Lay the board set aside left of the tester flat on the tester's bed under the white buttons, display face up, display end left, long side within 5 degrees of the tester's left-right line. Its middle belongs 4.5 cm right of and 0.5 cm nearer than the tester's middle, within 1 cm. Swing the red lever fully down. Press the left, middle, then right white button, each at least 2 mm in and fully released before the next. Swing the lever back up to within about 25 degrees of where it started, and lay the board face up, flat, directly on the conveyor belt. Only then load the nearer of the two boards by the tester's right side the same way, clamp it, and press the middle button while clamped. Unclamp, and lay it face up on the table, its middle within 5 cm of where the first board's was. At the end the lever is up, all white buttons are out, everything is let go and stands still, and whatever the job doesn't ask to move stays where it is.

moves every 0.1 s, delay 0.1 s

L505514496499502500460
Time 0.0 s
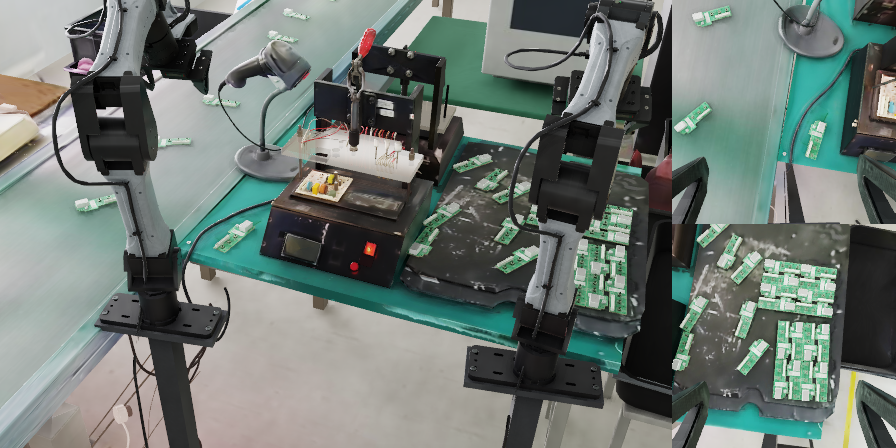C535 R606645527512587547597499478098 L432646563510588545598499480087

L511528493497505501460
L518541490497508501464
L523545489498510502481
L524549488499511502491
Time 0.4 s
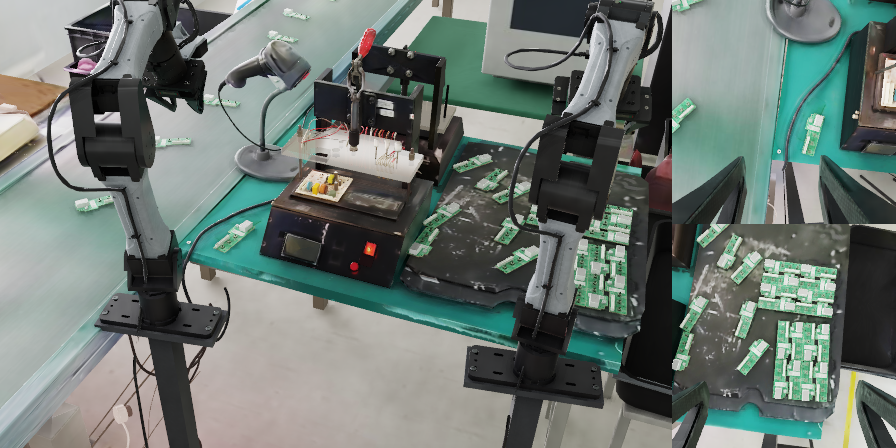C535 R606645527512587547597499478098 L438661560514591540596498471040

L525551489499511502500
L524553490499511502500
L524553490499511502500
L523553490499511502500
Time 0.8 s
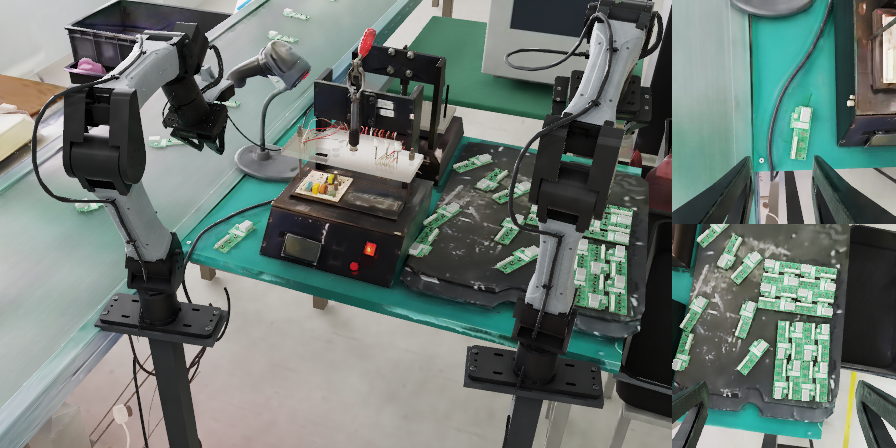C535 R606645527512587547597499478098 L446679558518592536592498460040

L523552490499511502500
L518548493500508502500
L514545496500506502500
L508539500500503502500
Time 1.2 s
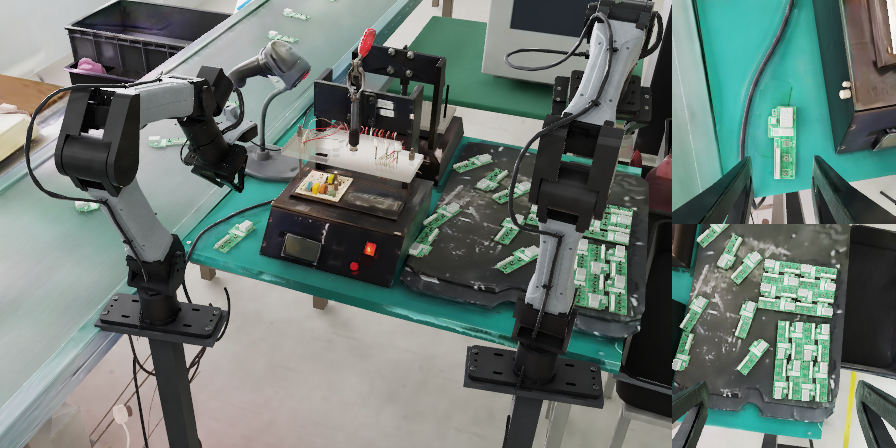C535 R606645527512587547597499478098 L454698556521592533586498449040

L504535502
L502526505501500501500
L503521506502500500500
L502512504
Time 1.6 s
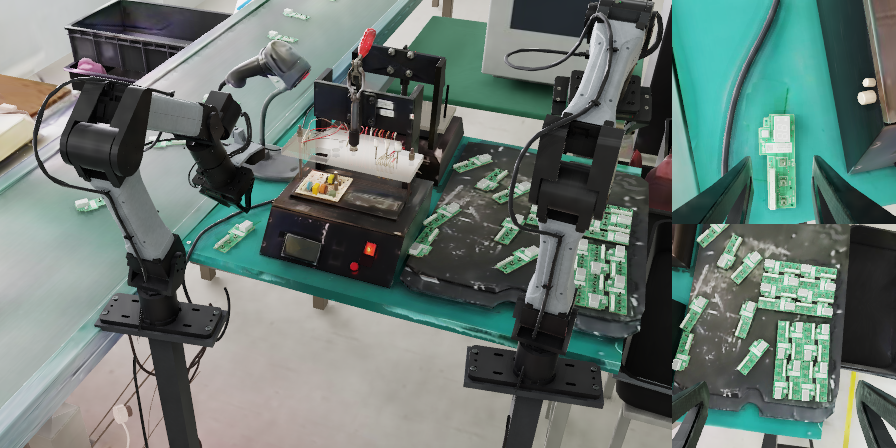C535 R606645527512587547597499478098 L455707557522591534586499449040

L501506501
hold
hold
hold
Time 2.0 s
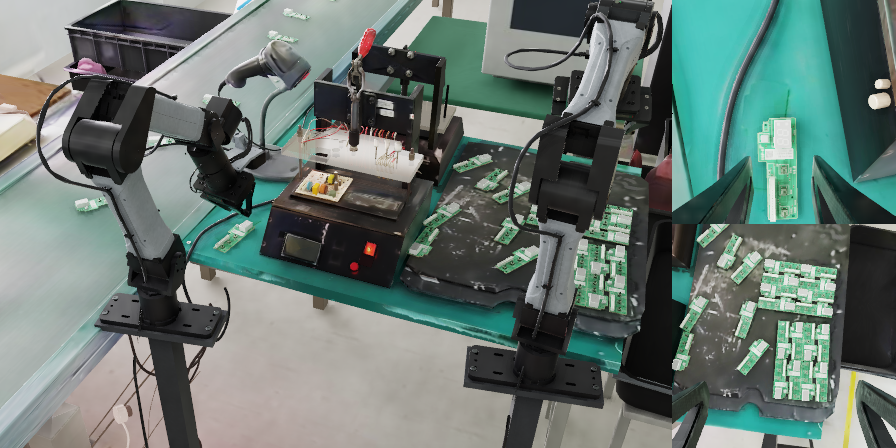C535 R606645527512587547597499478098 L455707558522591534586499448040

hold
hold
hold
hold
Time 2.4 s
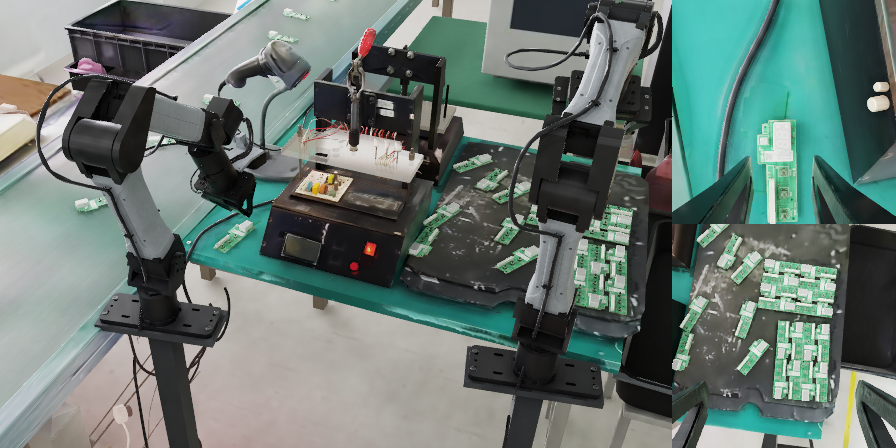C535 R606645527512587547597499478098 L455707558522591534586499448040

hold
L502510503499499500500
L504520505498499501500
L504523505
L502519504
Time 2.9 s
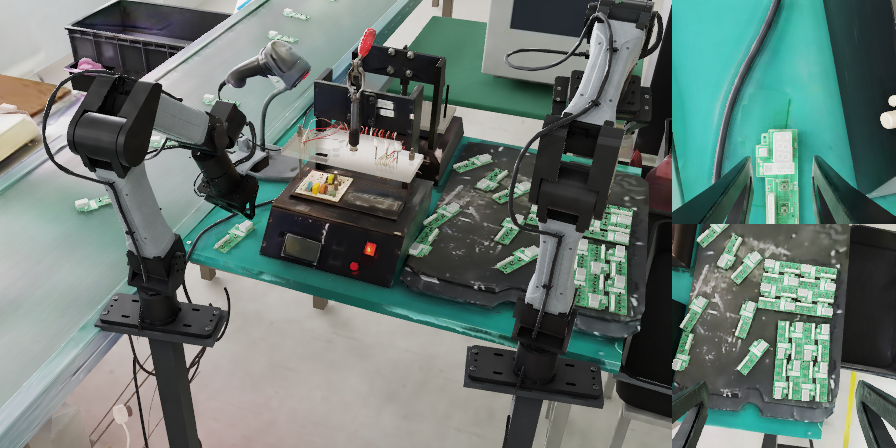C535 R606645527512587547597499478098 L457713560521592533586499449040

L501512504500499500500
L501509503
L501508501501500499500
L501508502
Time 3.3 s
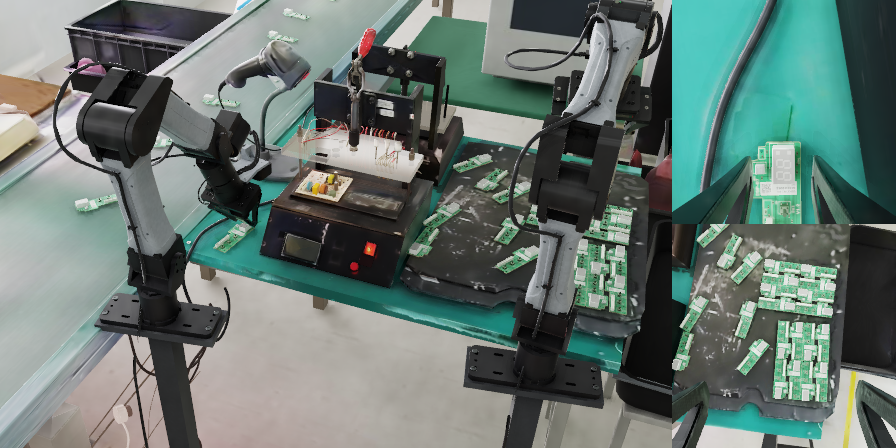C535 R606645527512587547597499478098 L457717561521591535586500449040

L501505500
L500503500
hold
hold
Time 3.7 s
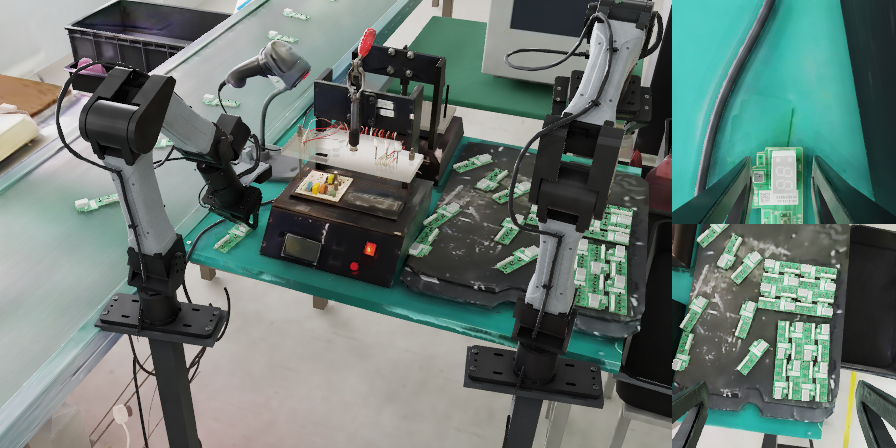C535 R606645527512587547597499478098 L457718561521591535586500449040

L500500500500500500466
L500501500500500500466
L500501500500500500486
L500501499500500500493
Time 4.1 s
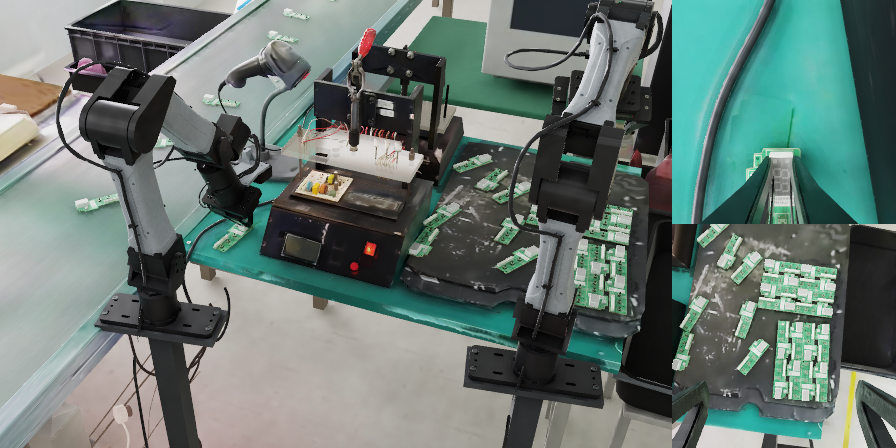C535 R606645527512587547597499478098 L457718561521591535586500449014

L498501500500497500493
L496500502499493500493
L495483510503482498490
L495467517506473496490
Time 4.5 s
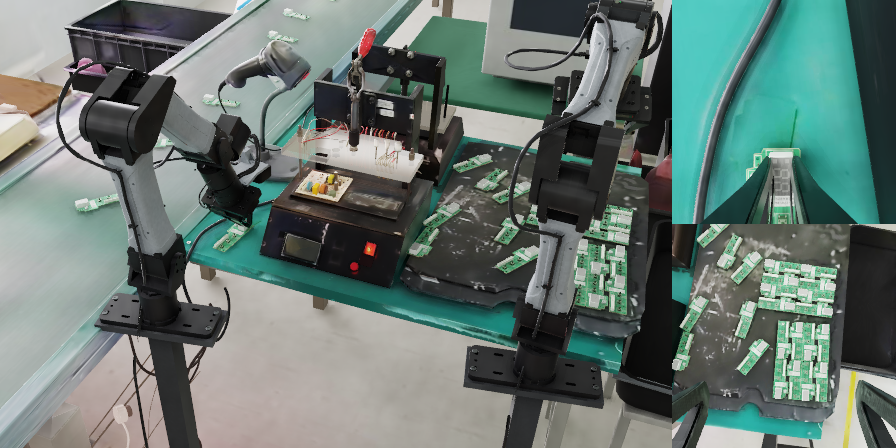C535 R606645527512587547597499478098 L456717561517592536590500457013

L495472510505465496490
L495478506505460497490
L495496497501465499490
L495505495500470501490
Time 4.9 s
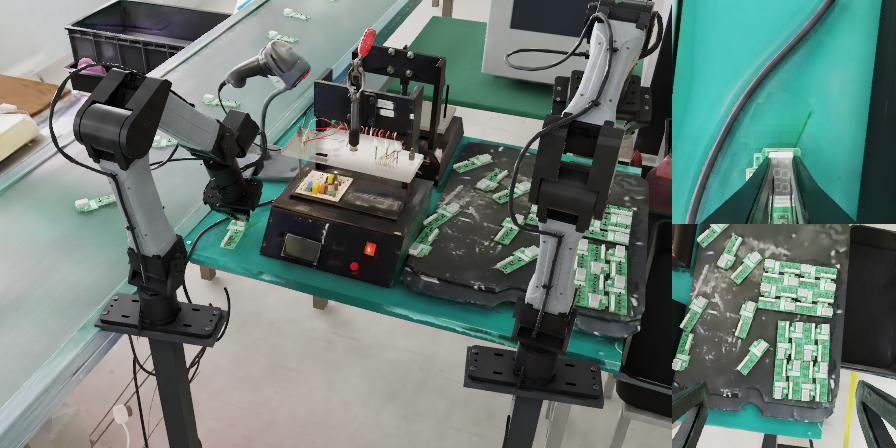C535 R606645527512587547597499478098 L456715560507592539599499484013

L495508498500480501490
L495509499500487501490
L495505501501492501490
L497501501502496501490
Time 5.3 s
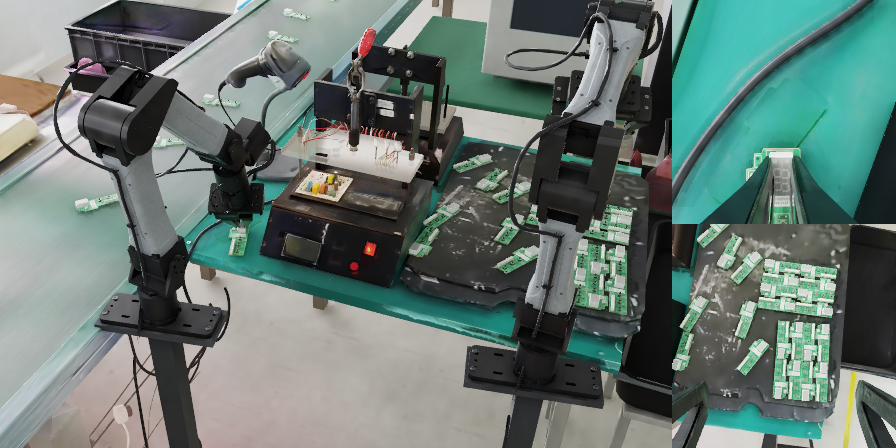C535 R606645527512587547597499478098 L455718559501592539600499499013

L497499502502497501490
L498499501
L498499501
L498499501
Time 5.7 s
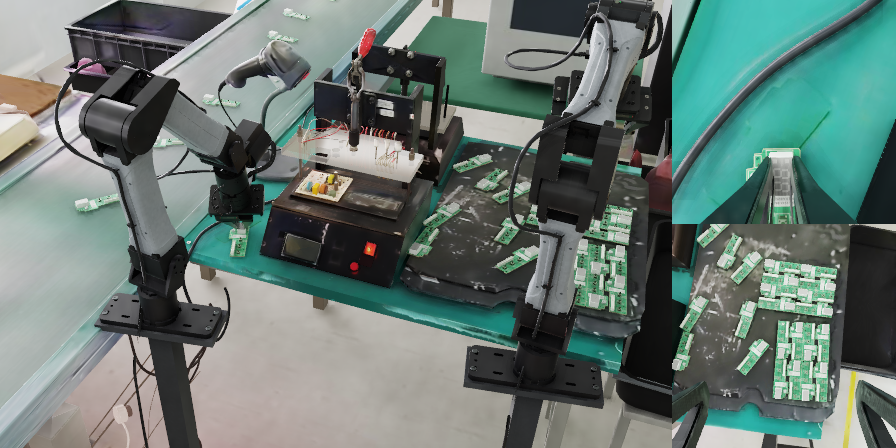C535 R606645527512587547597499478098 L455718560500592540600499501013

L498499501
L498499501
L498499501
hold
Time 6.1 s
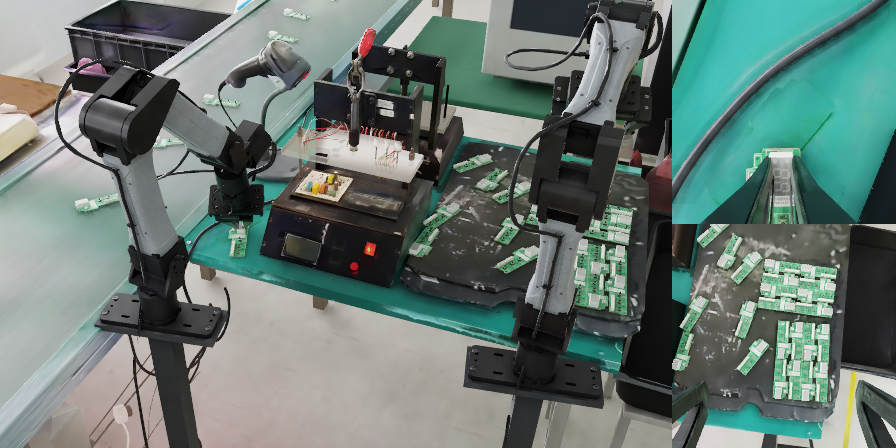C535 R606645527512587547597499478098 L454718560499591541600501502013

hold
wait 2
L501499500500500500526
L501498501500501500526
L501498501500500500517
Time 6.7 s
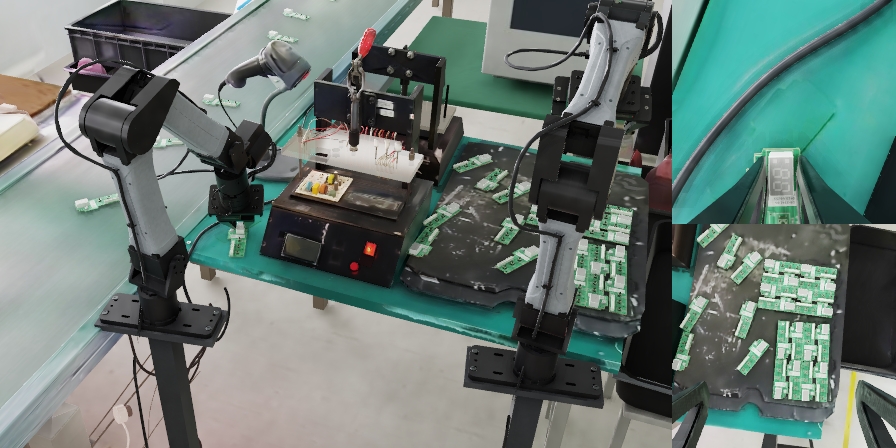C535 R606645527512587547597499478098 L454718560499591541600501502038

L501498501
L511484504502508498500
L520469506503516495500
L521462508501530494500
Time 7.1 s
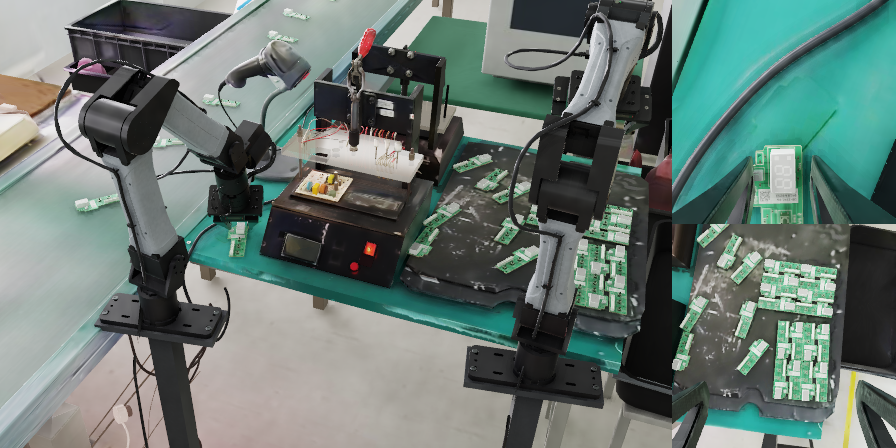C535 R606645527512587547597499478098 L456714559502592540600500495038

L518462508499541494500
L508475505494549495500
L503484505491554495500
L506486505494559490500
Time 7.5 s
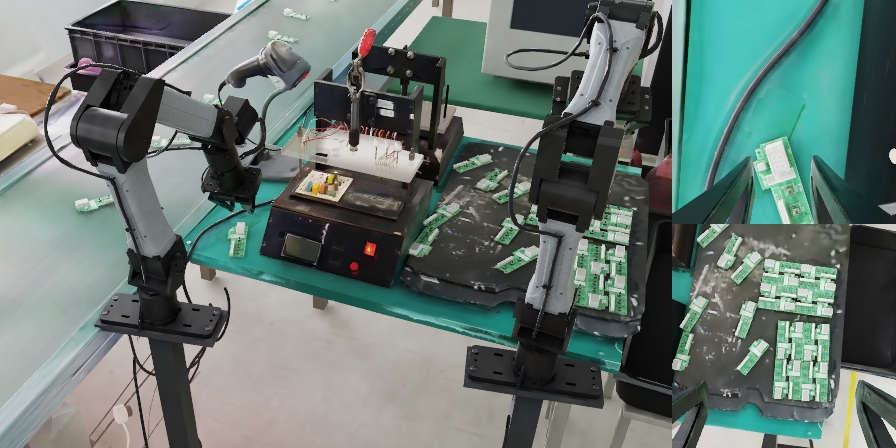C535 R606645527512587547597499478098 L454707561518595526590495458038

L509488503497561484500
L510489502505560477500
L511489503511558472500
L513491502516553467500
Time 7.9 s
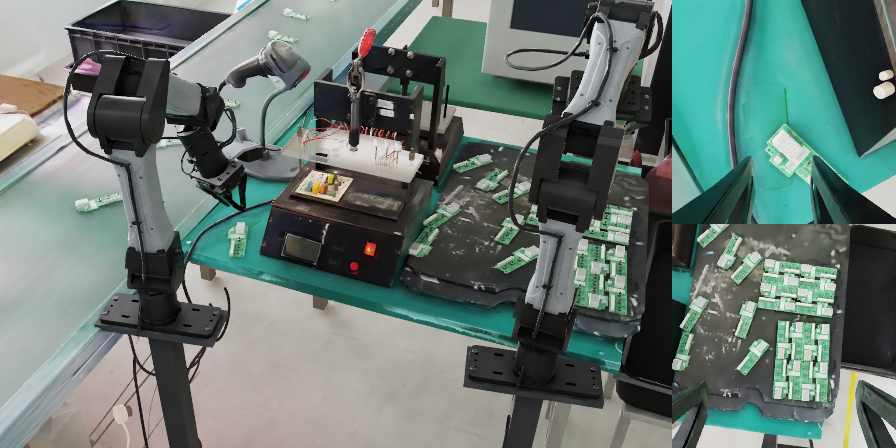C535 R606645527512587547597499478098 L452707561539592509561481423038

L515490503520549463500
L516495499526542460500
L517498496531535458500
L514505495528524462500
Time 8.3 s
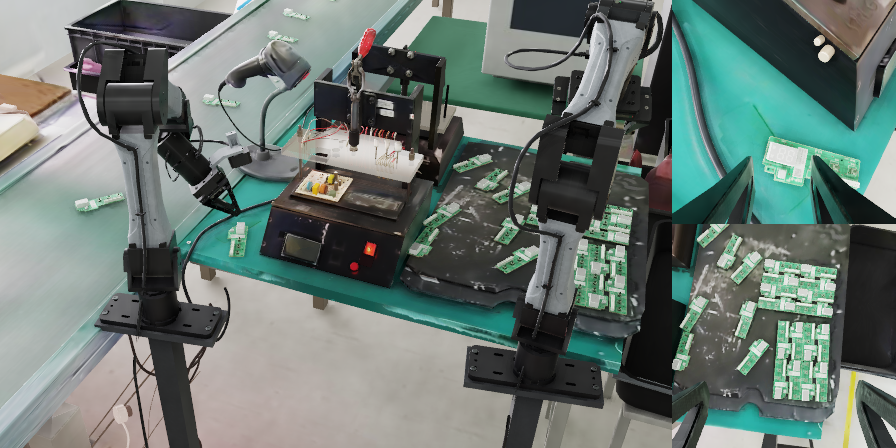C535 R606645527512587547597499478098 L453709560568573498518481404038

L510513497523516466500
L507506501517509476500
L506497502512504483500
L506490503509502489500
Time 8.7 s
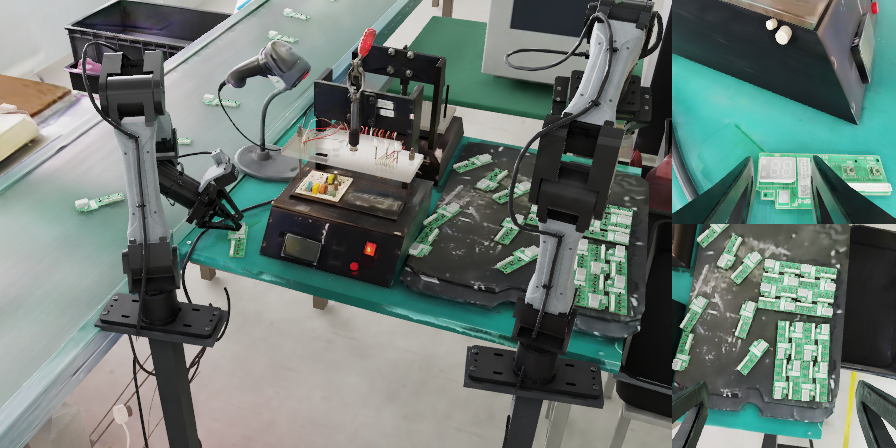C535 R606645527512587547597499478098 L455714558583556498501494400038

L504492503506500491500
L503494503504499493500
L502495502502498493500
L502496501501498494500
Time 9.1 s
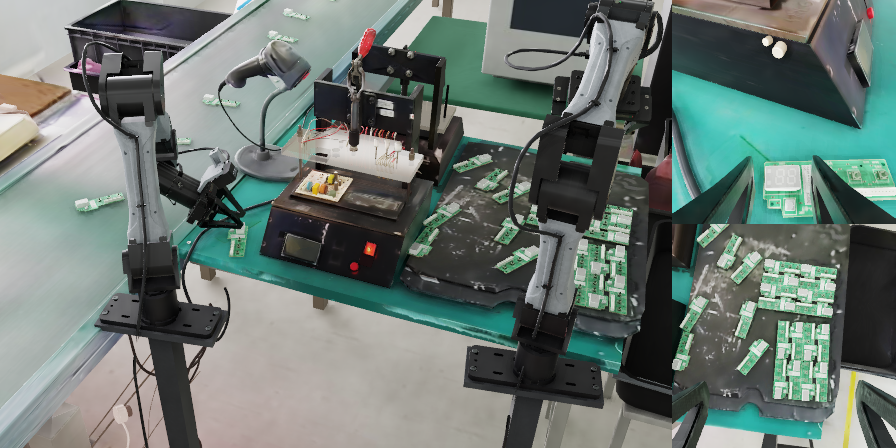C535 R606645527512587547597499478098 L456713559585552500501498400038

L501497501500499496500
L501499500
hold
hold
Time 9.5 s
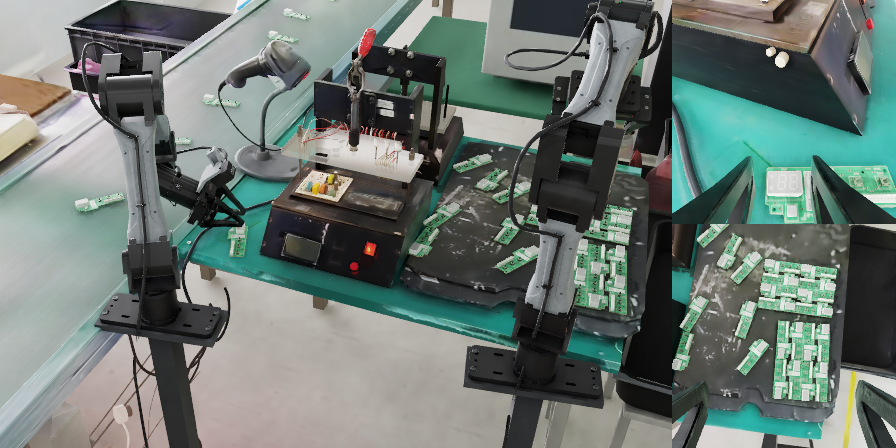C535 R606645527512587547597499478098 L456712559587550501502499400038

hold
L498503500
L496506499500499501500
L497507499
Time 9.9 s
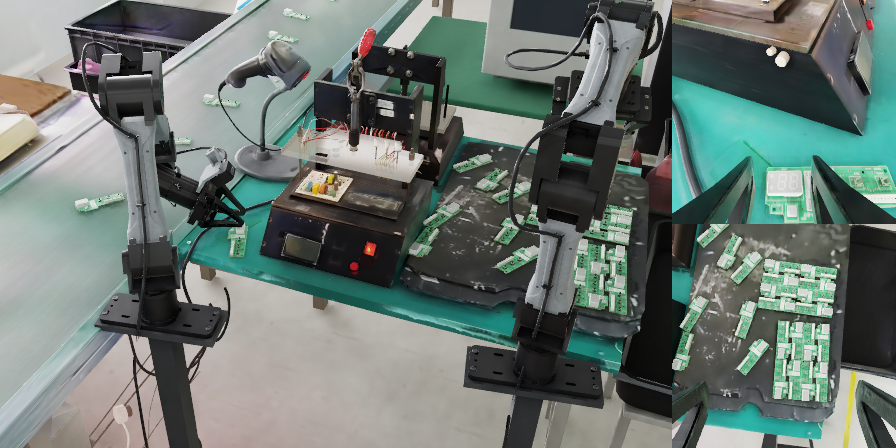C535 R606645527512587547597499478098 L455713559587550502502499400038

L498508498
L500509497
L500509497
L500509497
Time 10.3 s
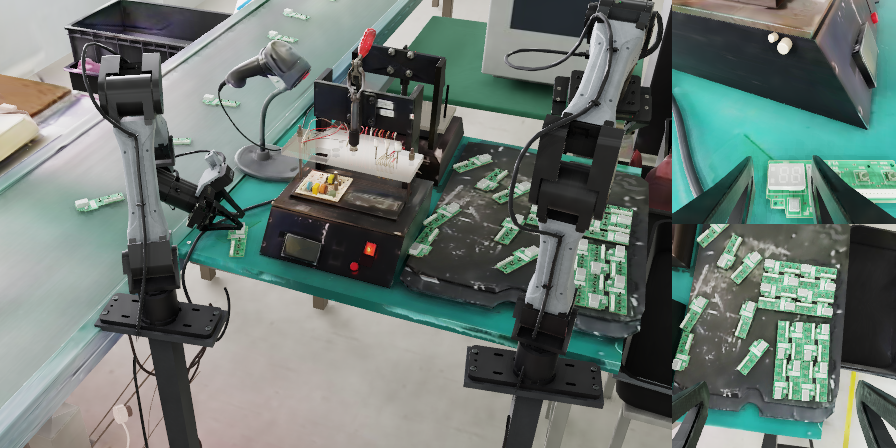C535 R606645527512587547597499478098 L455715559587550502503499400038

L500509497
L500507497
L500504497
L500503498
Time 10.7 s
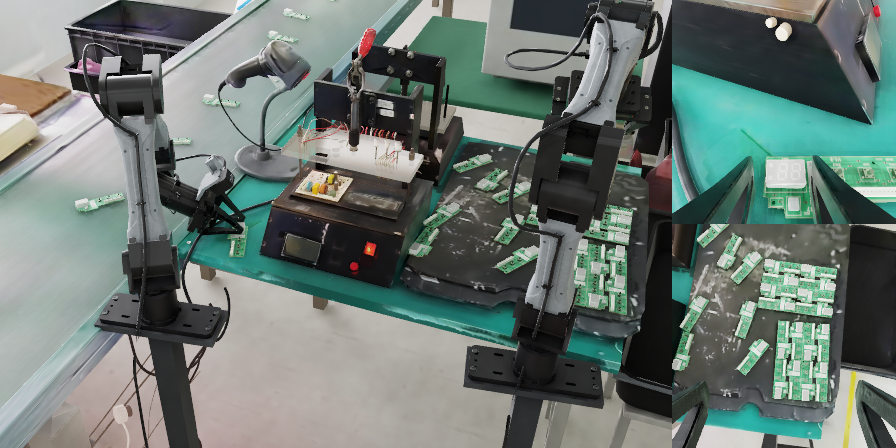C535 R606645527512587547597499478098 L455717559587550502503499400038

L499502498
L499502498
L500502498
L500502499
L500502498
L500501499
L500501499
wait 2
L500502499499500500473
L500503499499500500473
L500502499500500500488
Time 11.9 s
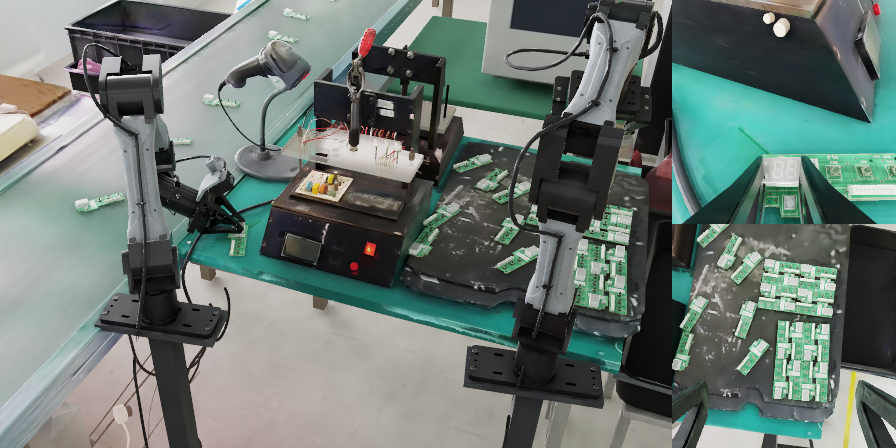C535 R606645527512587547597499478098 L455717559587550501503498400023

L500502500500500500489
L500502500500500500489
L500501500500500500489
L498486507498496500490
L496471515496493500490
L495461505488482501490
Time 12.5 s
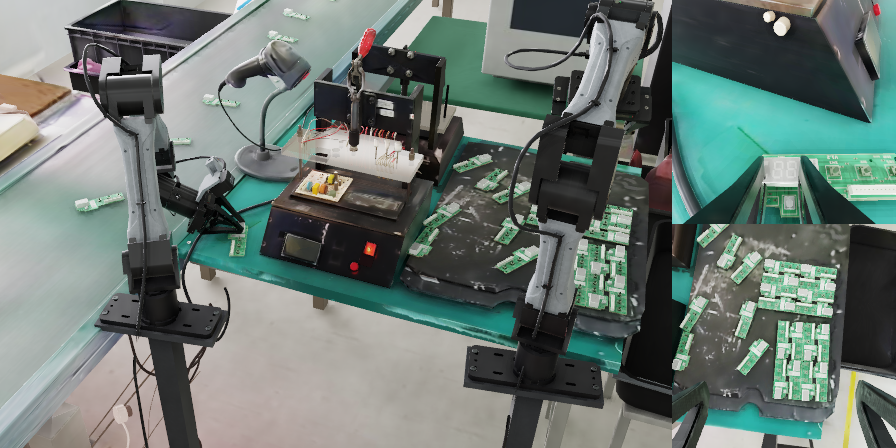C535 R606645527512587547597499478098 L455716558587550501504494400023

L494454496482473503490
L493458487479460507490
L492466487477451510490
L497474495485442511490
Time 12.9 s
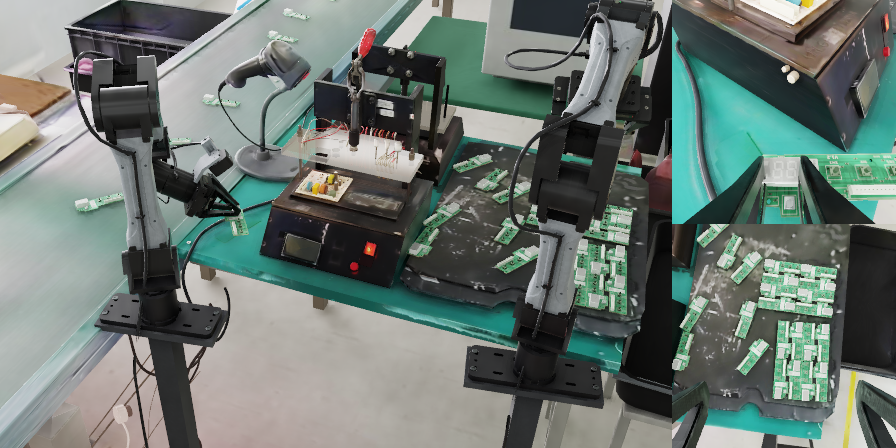C535 R606645527512587547597499478098 L453702556576559528541490410023

L503481502494438512490
L525476500501441504490
L539467500508442496490
L557461496508449489490
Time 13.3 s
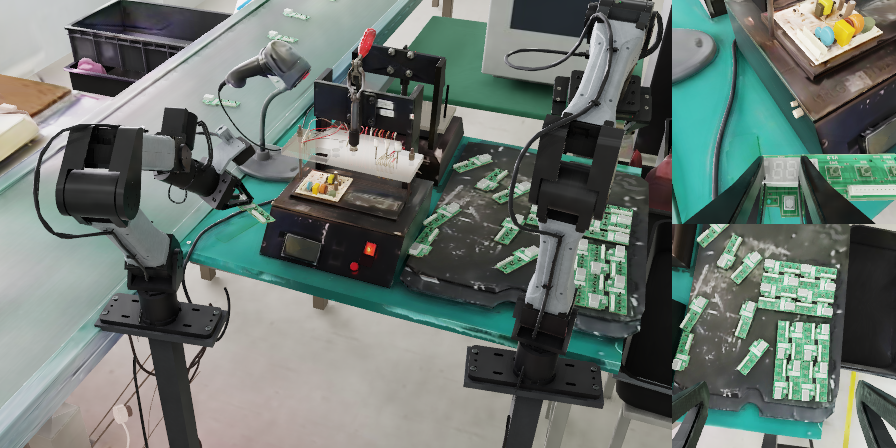C535 R606645527512587547597499478098 L466694553558562553567502426023

L565460493505455486490
L560472494502459488490
L554474501504461489490
L541483506505466492490
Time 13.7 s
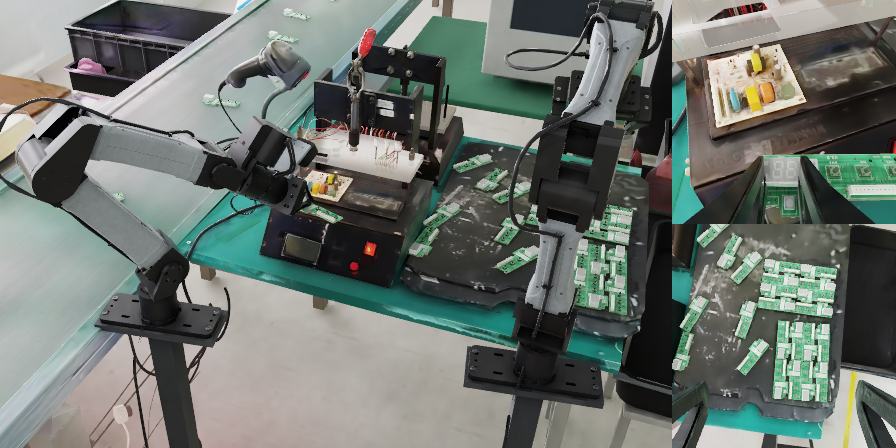C535 R606645527512587547597499478098 L492692544544562565583500444023

L540486504505473493490
L530489503505480496490
L523491500504486499490
L512488502504490498490
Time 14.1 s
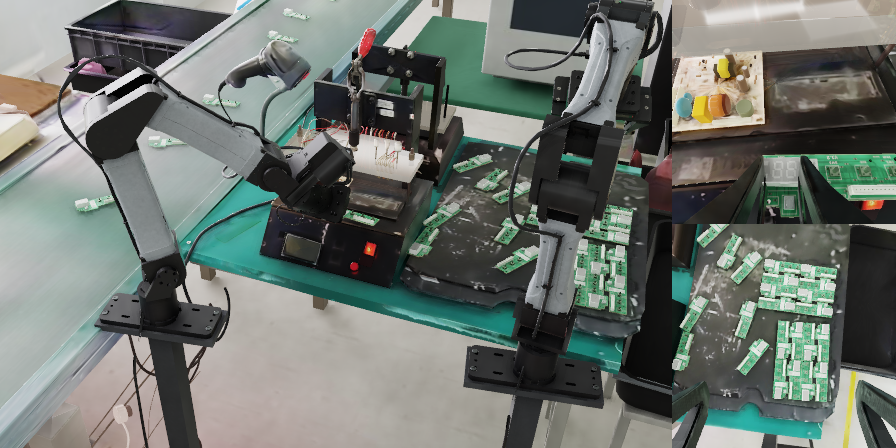C535 R606645527512587547597499478098 L503695543530563572591503460023

L508484504505493495490
L504482504505495495490
L504482503504497496490
L505483503504497496490
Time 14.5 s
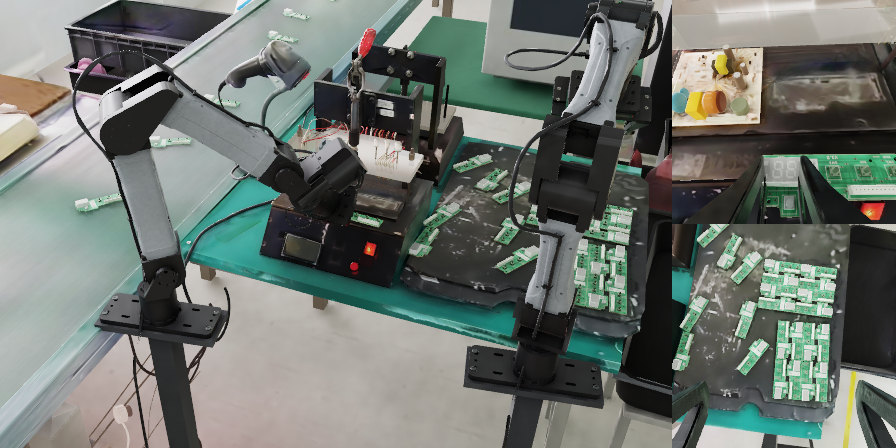C535 R606645527512587547597499478098 L504695544527562574593503463023

L505483502504498496490
L504486502503498497490
L502491501502499498490
L501494501
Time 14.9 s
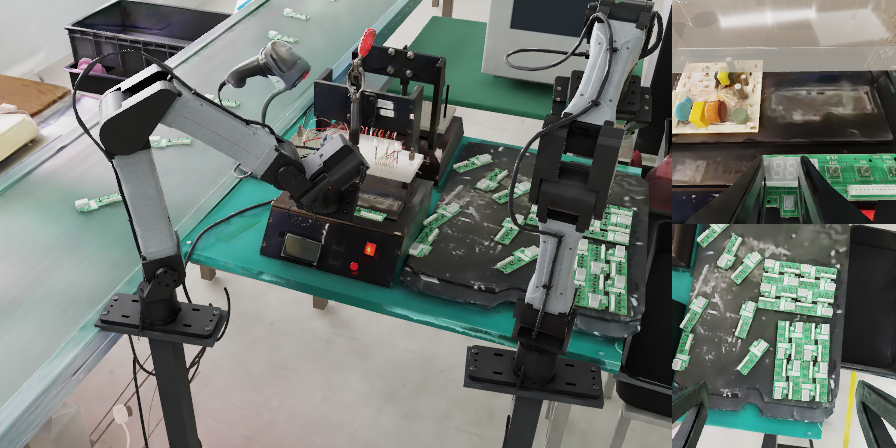C535 R606645527512587547597499478098 L505692544527559576594502465023

L500496500
L500497500
L500497500
L500498500
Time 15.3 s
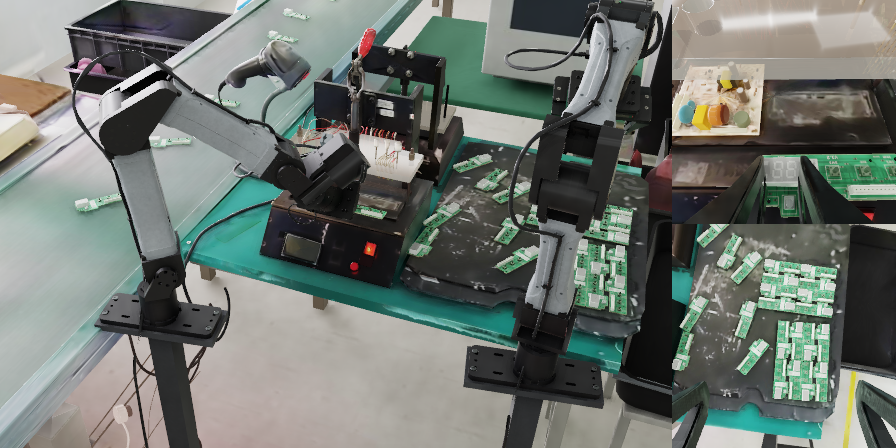C535 R606645527512587547597499478098 L505692544527559576594502465023

L500499500
hold
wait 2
L504506506500502502490
L508512513500505503490
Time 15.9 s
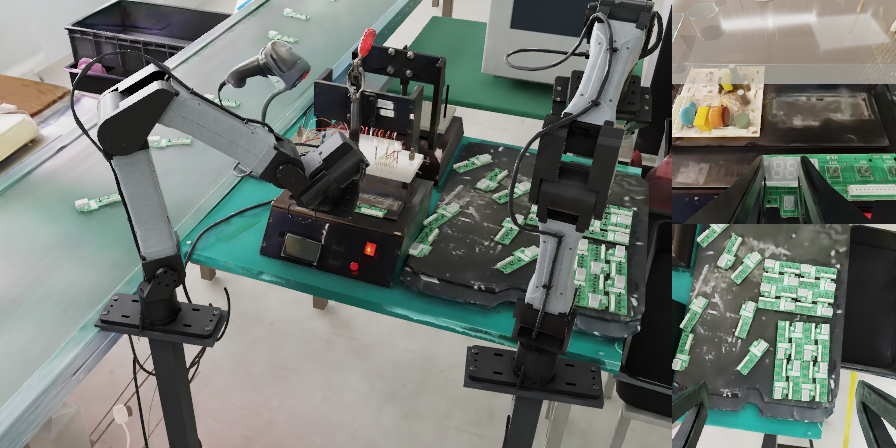C535 R606645527512587547597499478098 L505691544528558576594500465023

L510517522501505503490
L507524529501503504490
L503526528501502504490
L501525525501502503490
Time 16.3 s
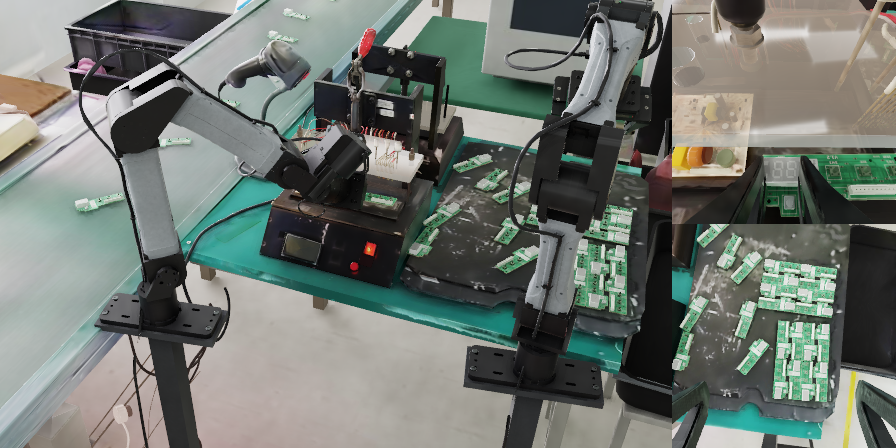C535 R606645527512587547597499478098 L511690553533552579593495464023

L499525518500502504490
L497526512499502505490
L496524508499501505490
L495522505499501504490
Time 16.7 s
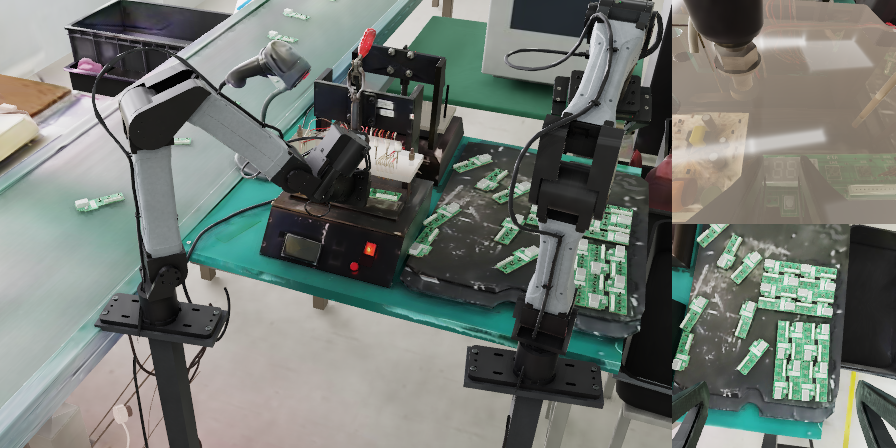C535 R606645527512587547597499478098 L513693558535549580593494463023

L493520504498500504490
L492519503498500505490
L492519503498500505490
L492519503498500505490
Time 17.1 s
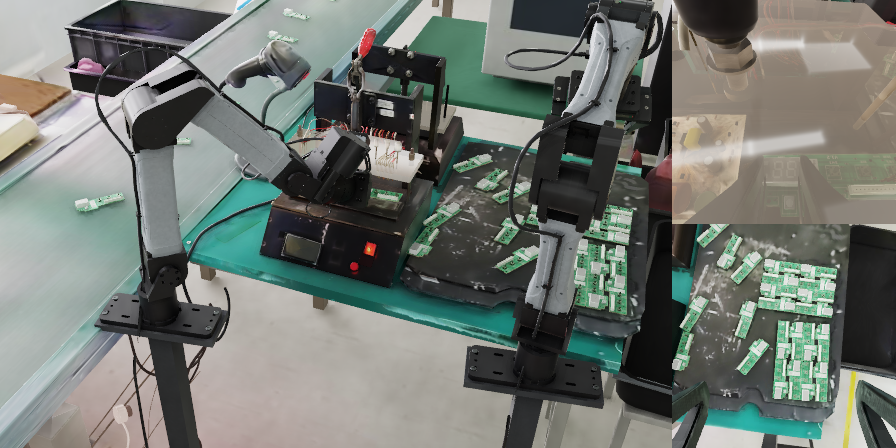C535 R606645527512587547597499478098 L513693558535548580593494463023

L492519503498500505490
L494516501498500505490
L498510499498501503490
L499505499
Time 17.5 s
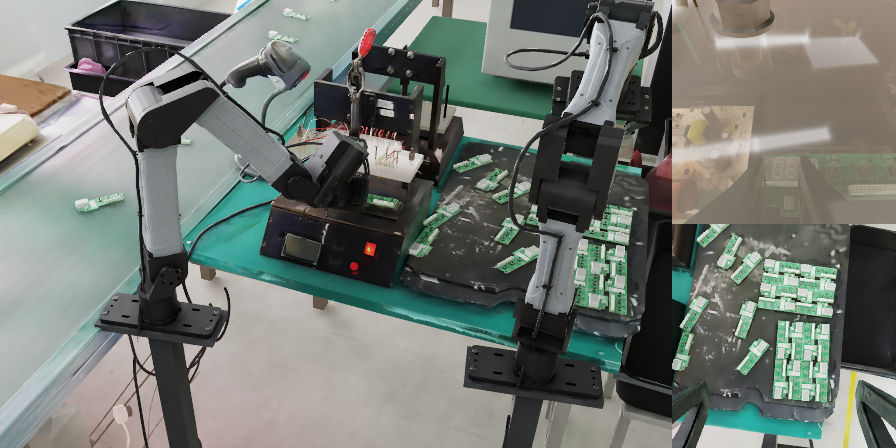C535 R606645527512587547597499478098 L511697559533551580593497463023

L499503499
L499502499
hold
hold
L500501500500500500515
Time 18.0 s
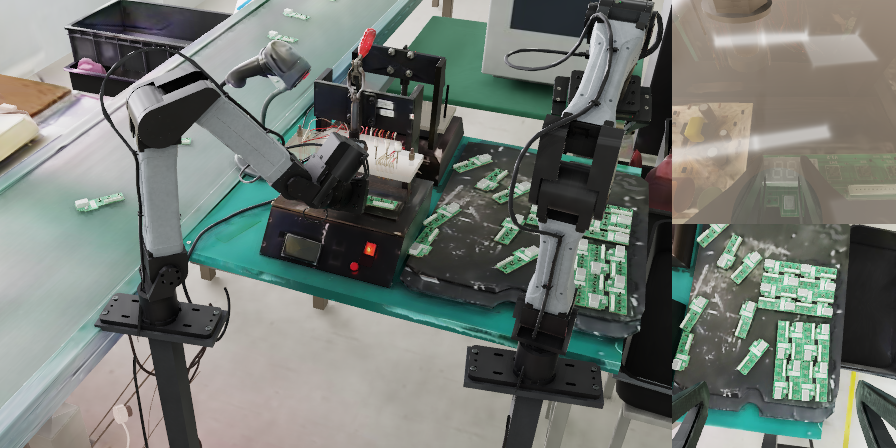C535 R606645527512587547597499478098 L511697559533551579593497463025

L500501500500500500515
L499500500500500500511
L499500501
L499491500502499498500
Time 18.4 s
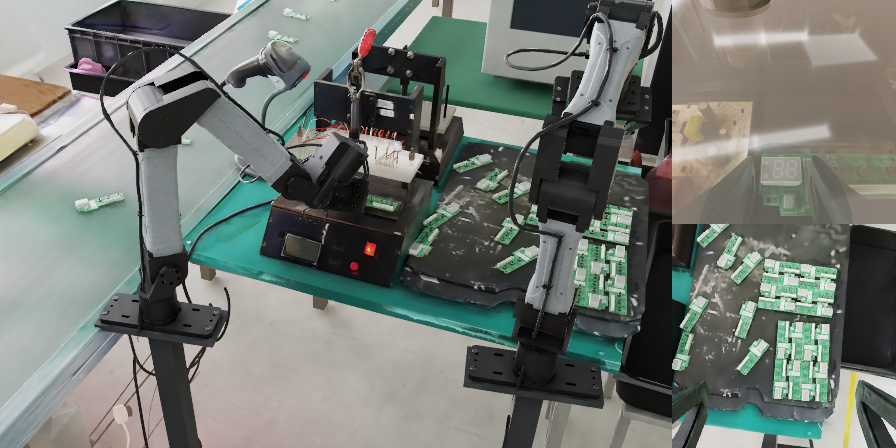C535 R606645527512587547597499478098 L511697558533552579593497463038

L500481498503498495500
L500480496502498494500
L499478494502497494500
L498477488501496494500
L499476481500496494500
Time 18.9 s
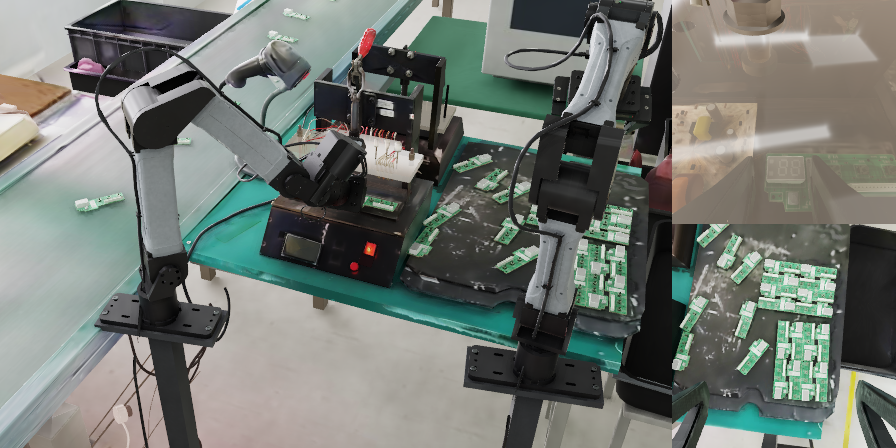C535 R606645527512587547597499478098 L509696556532553579593498464038

L499474474499497494500
L498473471499498495500
L495477473498499499500
L492482475498499502500
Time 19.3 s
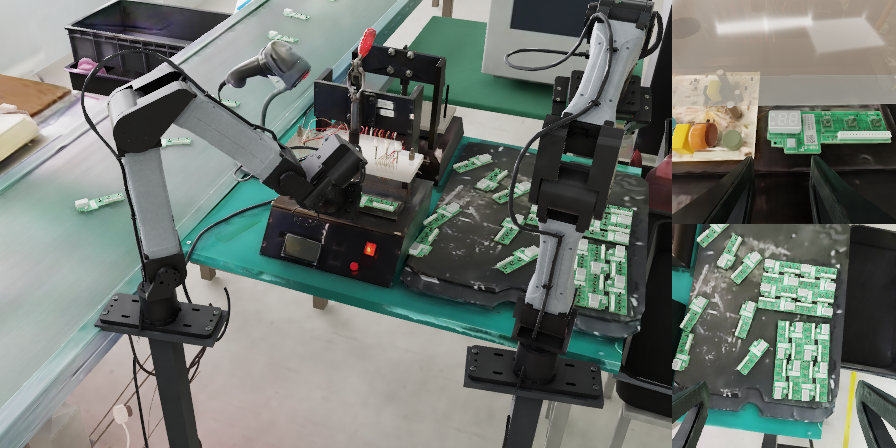C535 R606645527512587547597499478098 L504696546528561574592504462038

L498481486
L506478494503498493500
L509476500504498491500
L508477500504498492500
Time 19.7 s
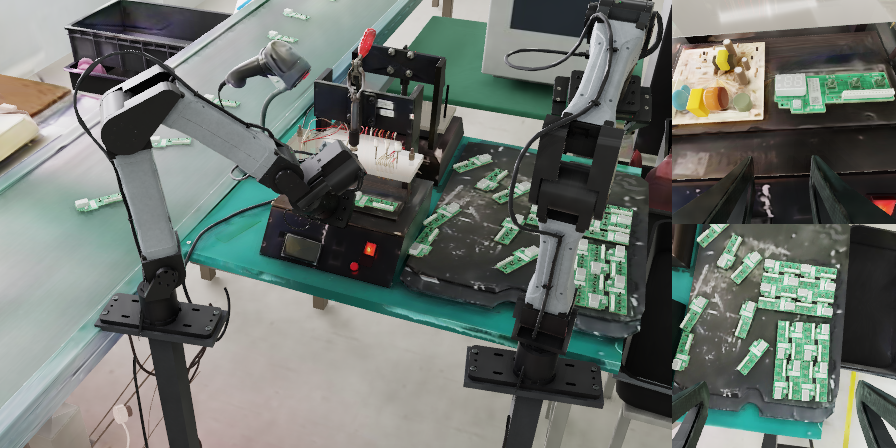C535 R606645527512587547597499478098 L502697544526563573592506462038

L508477500504498492500
L508478500504498493500
L507481501503498494500
L504489501502499496500
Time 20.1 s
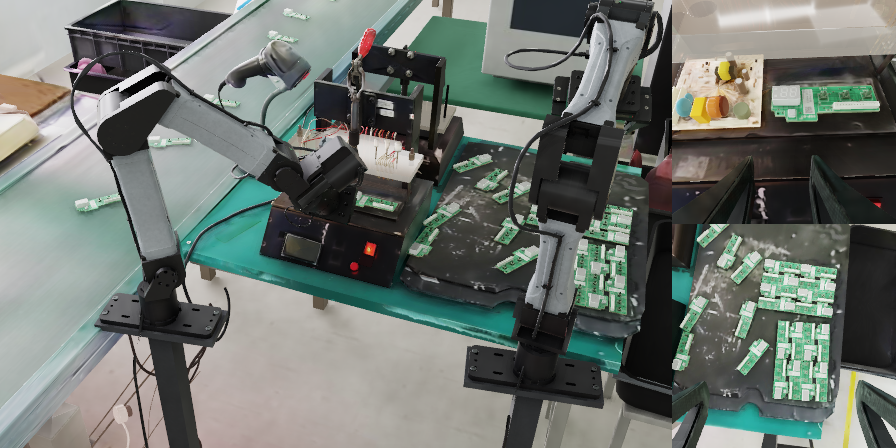C535 R606645527512587547597499478098 L504692544528559575593502464038

L501496500
hold
hold
hold
